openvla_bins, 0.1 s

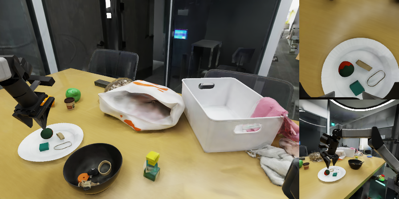R -416 98 648, 7 65 76, 98 10 -17, 54. Camera 483, 1 -89 -46

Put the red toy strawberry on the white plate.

128 129 128 127 128 128 189
